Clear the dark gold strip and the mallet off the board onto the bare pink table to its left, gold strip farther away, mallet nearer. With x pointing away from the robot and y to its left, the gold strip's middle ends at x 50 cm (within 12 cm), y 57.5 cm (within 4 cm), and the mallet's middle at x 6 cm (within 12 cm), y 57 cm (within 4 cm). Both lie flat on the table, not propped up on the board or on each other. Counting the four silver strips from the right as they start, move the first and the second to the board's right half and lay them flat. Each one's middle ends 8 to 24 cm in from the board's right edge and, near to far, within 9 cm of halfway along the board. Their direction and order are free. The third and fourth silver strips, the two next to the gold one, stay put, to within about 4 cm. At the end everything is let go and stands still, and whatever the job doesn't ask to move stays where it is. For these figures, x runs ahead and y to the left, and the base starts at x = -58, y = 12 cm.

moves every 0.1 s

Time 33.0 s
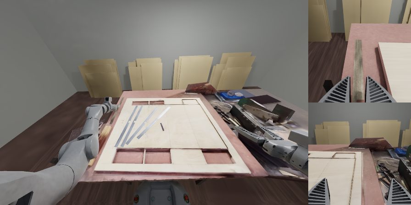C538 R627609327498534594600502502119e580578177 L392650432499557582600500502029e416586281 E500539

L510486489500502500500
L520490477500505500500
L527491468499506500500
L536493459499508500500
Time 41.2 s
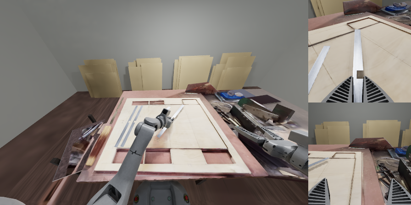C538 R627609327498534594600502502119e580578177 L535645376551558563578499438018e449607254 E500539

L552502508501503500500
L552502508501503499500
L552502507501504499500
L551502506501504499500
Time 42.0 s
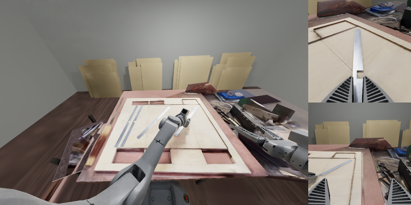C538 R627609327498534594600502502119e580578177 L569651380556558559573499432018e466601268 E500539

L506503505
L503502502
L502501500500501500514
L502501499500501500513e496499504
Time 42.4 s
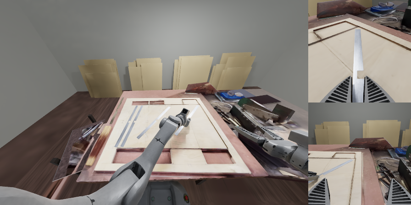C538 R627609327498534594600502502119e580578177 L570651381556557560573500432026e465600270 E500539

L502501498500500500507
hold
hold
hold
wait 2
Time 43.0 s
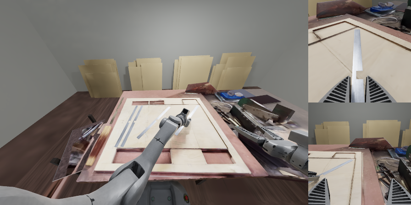C538 R627609327498534594600502502119e580578177 L570651381556557560573500432029e465600270 E500539

hold
hold
L500498499
L500496499
L493491499
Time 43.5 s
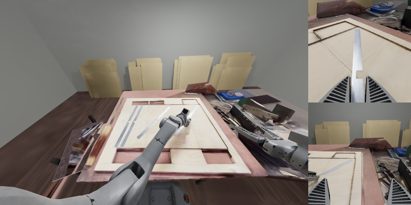C538 R627609327498534594600502502119e580578177 L570650381556558560573500432029e464600270 E500539

L486488498e485503501
L469488496e473507495
L453488496
L441488492500498500500
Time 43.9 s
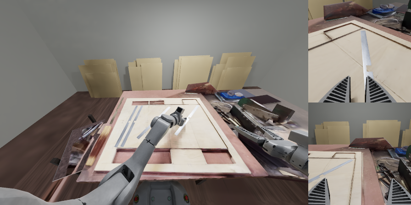C538 R627609327498534594600502502119e580578177 L556644379556557560574500432029e454603267 E500539

L434488489
L431490488500498500500
L429492488
L430497486499499501500
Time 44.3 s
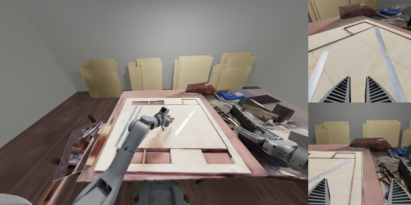C538 R627609327498534594600502502119e580578177 L528640374554557562575499434029e436605256 E500539

L429500486
L431503486500499501500
L433504487
L444504487500499500500
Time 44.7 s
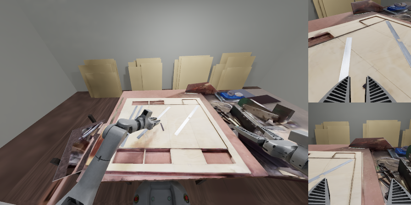C538 R627609327498534594600502502119e580578177 L500641369552558563577500436029e420602243 E500539

L451504489
L467502492
L479501495
L492499498
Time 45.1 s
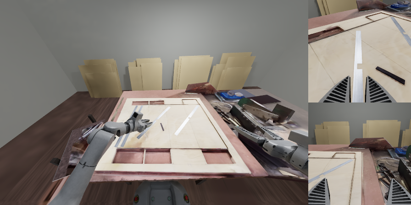C538 R627609327498534594600502502119e580578177 L487642366552558563577499437029e413599236 E500539

L498498500
L501497501
L501497501e503502497
L501497501
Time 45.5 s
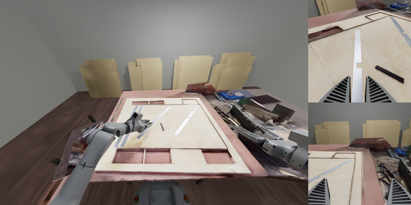C538 R627609327498534594600502502119e580578177 L487642365552558562577499436029e413599235 E500539

L499497502
L499498502
hold
hold
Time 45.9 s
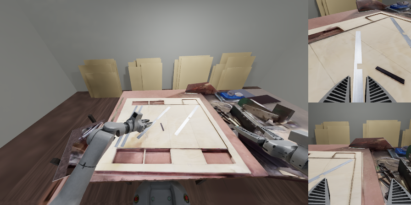C538 R627609327498534594600502502119e580578177 L487642366552558563577499436029e413599235 E500539

hold
L502502503
L505505507
L511510512
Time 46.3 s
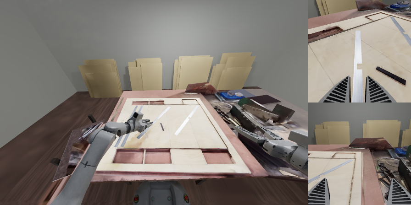C538 R627609327498534594600502502119e580578177 L488644367552558562577499436029e414600237 E500539

L514512517
L516512520
L517511522
L513508518
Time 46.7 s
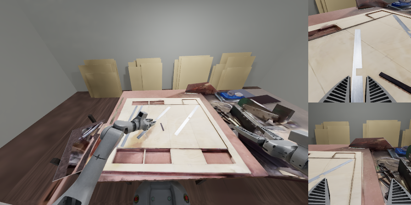C538 R627609327498534594600502502119e580578177 L494649374552558562577499436029e418601244 E500539

L509505514
L504504507
L501504502
L499504498
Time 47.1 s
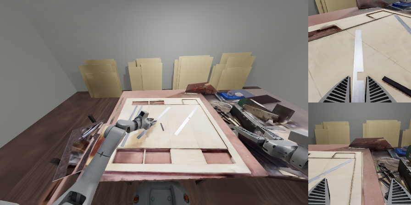C538 R627609327498534594600502502119e580578177 L496651377553558563577499436029e419602246 E500539

L498505496
L497505497
L496505497
L496505497
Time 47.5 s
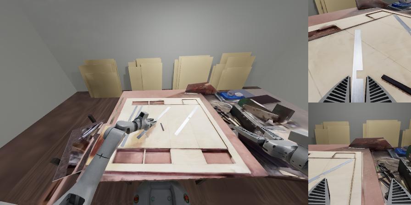C538 R627609327498534594600502502119e580578177 L495651376553557563577500436029e419602245 E500539

L497505497
L497505497499499500485
L497505497499499500485
L497506498499499501493
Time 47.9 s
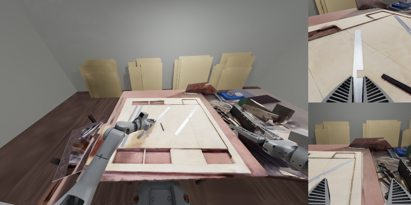C538 R627609327498534594600502502119e580578177 L495651376553556563577500436018e419602244 E500539

L498505498
L498501498
L498497498
L499490499500500500507
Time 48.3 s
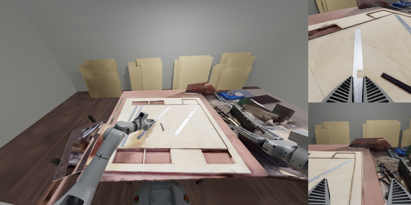C538 R627609327498534594600502502119e580578177 L495650375552557563577500437018e419602244 E500539

L500484500
L500484500
L501486501
L501492501
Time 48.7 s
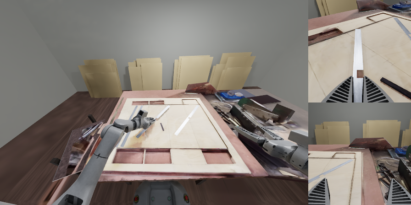C538 R627609327498534594600502502119e580578177 L494646375552557564577500437018e419602244 E500539

L501496500
L502498500
L502498500
L502498499
L502498499
L502498500
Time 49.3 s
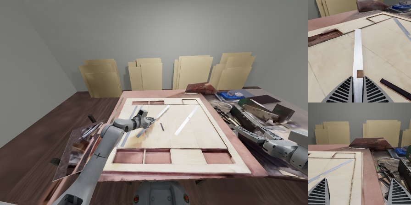C538 R627609327498534594600502502119e580578177 L494645375552557564577500437018e419602245 E500539

hold
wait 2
L505499499
L510499498
L521497496
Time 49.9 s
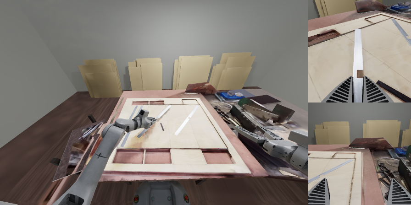C538 R627609327498534594600502502119e580578177 L498645374553557563577499436018e420602245 E500539

L528496495
L536495494500501500500
L541495494
L543494494
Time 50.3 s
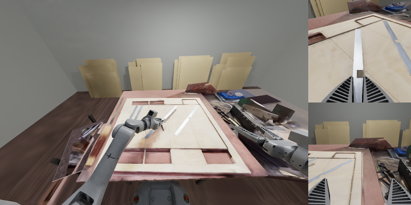C538 R627609327498534594600502502119e580578177 L514644371554557562576499435018e428605248 E500539

L545494494501500500500
L545496494
L544499494500501501500
L545502493
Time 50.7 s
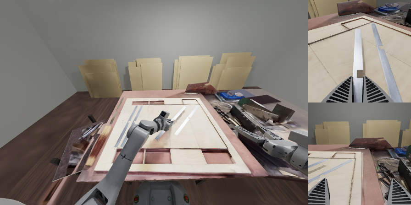C538 R627609327498534594600502502119e580578177 L533643368554558561575500434018e439607252 E500539

L544503495
L545505493500501500500
L546505494
L545505495e532499500
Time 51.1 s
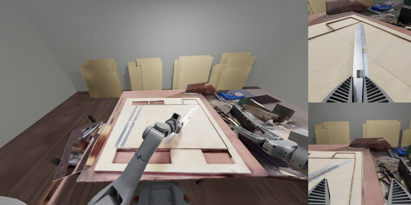C538 R627609327498534594600502502119e580578177 L552646364555558560574500433018e450607254 E500539

L546505495
L542506494501501499500
L536506495
L523505499
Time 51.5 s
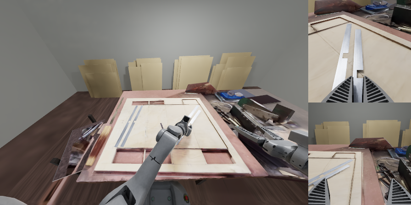C538 R627609327498534594600502502119e580578177 L567650362556558559573499432018e460606254 E500539

L516504500
L507503501
L503502502
L500501502501500500514e496500505
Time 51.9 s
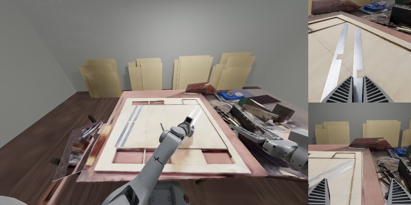C538 R627609327498534594600502502119e580578177 L571651361556557560573499432020e462606255 E500539

L500500502501500500513e496500505
L498500502501500501508
L498501502
hold
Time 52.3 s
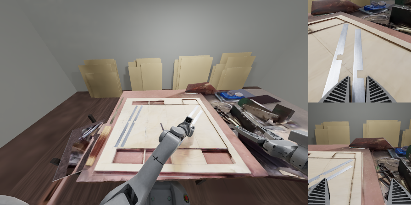C538 R627609327498534594600502502119e580578177 L570651362556557560573500432030e461606256 E500539

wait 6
L500497500
L499493500
L498485498
L497479496
L494475492
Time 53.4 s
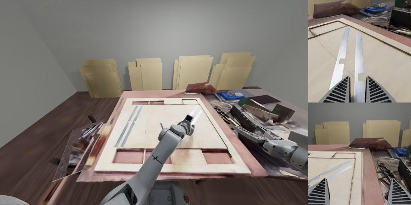C538 R627609327498534594600502502119e580578177 L569645361556557560573500432030e461606256 E500539

L491474488
L488476484
L486478483
L488485486
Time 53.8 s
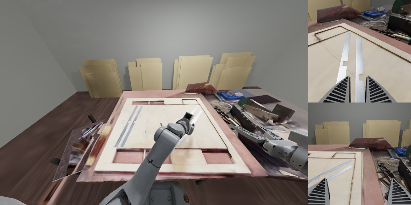C538 R627609327498534594600502502119e580578177 L564635356556557560573500432030e459607254 E500539

L492490489
L496496493
L499499496
L500501498
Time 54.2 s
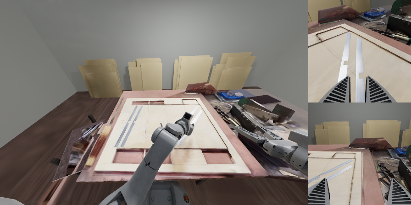C538 R627609327498534594600502502119e580578177 L563634354556557560573500432030e458607252 E500539

L501500498
L501500498
hold
hold
hold
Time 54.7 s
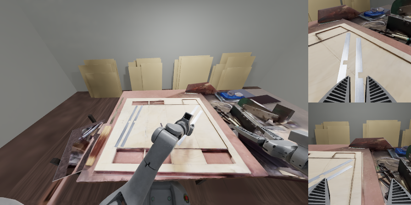C538 R627609327498534594600502502119e580578177 L563634354556557560573500432030e458607252 E500539

hold
hold
hold
hold
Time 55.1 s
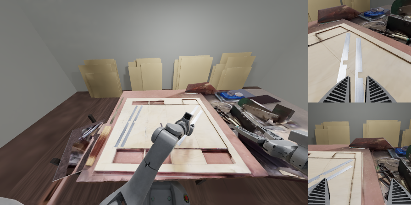C538 R627609327498534594600502502119e580578177 L563634354556557560573500432030e458607252 E500539

hold
hold
hold
hold
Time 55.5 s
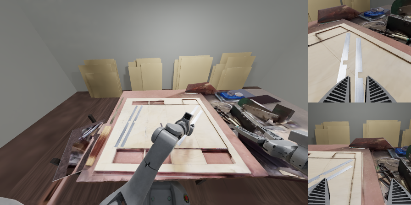C538 R627609327498534594600502502119e580578177 L563634354556557560573500432030e458607252 E500539

hold
hold
hold
hold
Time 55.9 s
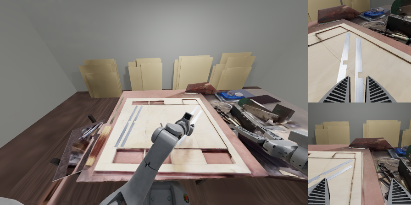C538 R627609327498534594600502502119e580578177 L563634354556557560573500432030e458607252 E500539

done
